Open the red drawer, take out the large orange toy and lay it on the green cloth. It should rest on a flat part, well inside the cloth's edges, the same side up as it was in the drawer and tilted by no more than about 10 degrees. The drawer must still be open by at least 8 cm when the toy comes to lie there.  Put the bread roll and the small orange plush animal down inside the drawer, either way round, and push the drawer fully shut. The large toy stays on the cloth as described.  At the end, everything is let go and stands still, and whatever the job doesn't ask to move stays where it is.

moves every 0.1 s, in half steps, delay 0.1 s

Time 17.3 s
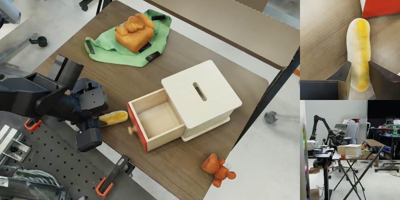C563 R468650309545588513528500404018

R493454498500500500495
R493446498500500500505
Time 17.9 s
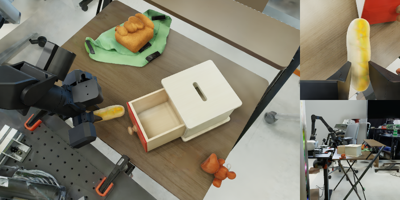C563 R466641309545588513528500404018

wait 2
R502476499500502503500
R503448500501506504500
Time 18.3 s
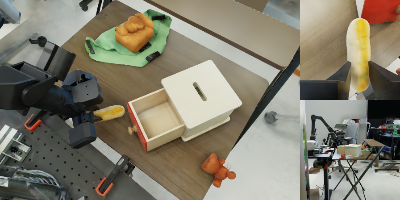C563 R466640309545588513528500404018

R507410502503510508500
R508388501504512509500
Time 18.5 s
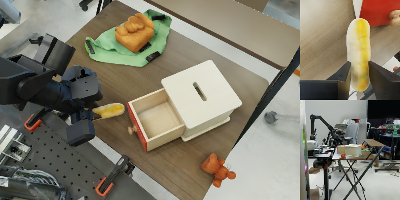C563 R467634309543589511526500403018

R511370502506516511500
R514368499504518512500
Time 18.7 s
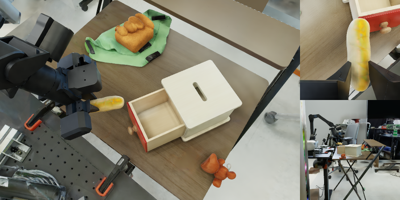C563 R468622309541591511521502402018

R530394497506532521500
R548420496509544531500
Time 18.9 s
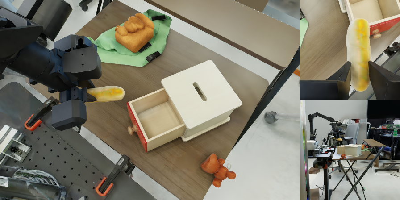C563 R470610309537592509513505401018

R559456498511550537500
R562476498511550537500
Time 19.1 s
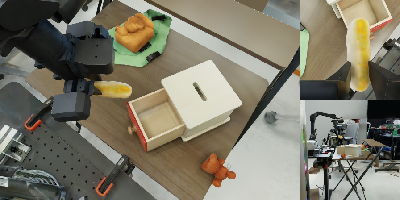C563 R475603309528596507496508400018

R563496497511552537500
R563500497511554537500
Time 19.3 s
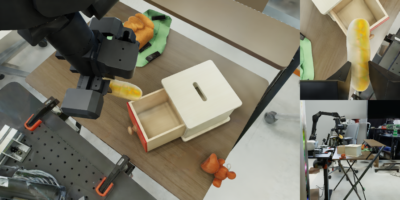C563 R482602309516599506478510403018

R564508499511552537500
R564512499511552537500
